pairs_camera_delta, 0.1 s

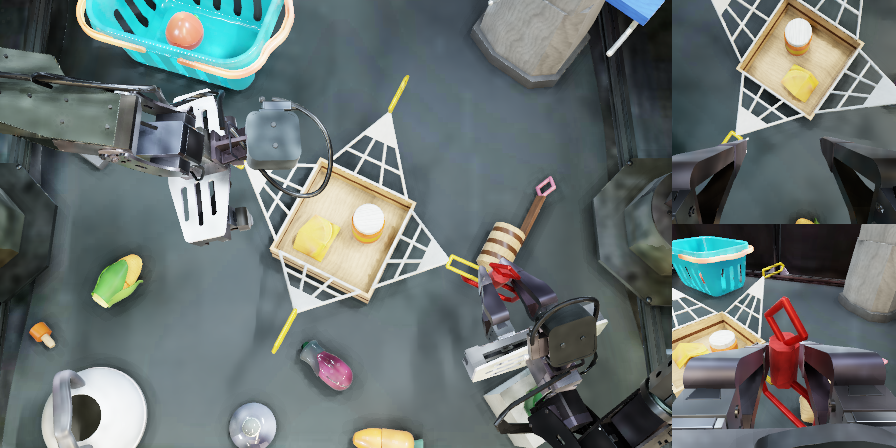R 183 61 726, -32 -81 49, 95 -31 11, 18. L -106 -38 717, 33 19 93, 14 96 -24, 61. Camera 848, 0 -29 -96

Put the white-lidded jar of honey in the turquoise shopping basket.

R: position x=+2 y=-1 z=-1 rotation rx=+0.1 ry=-0.2 rz=-0.1 grip=-18 | L: position x=+29 y=+3 z=+9 rotation rx=+0.5 ry=+1.3 rz=-1.7
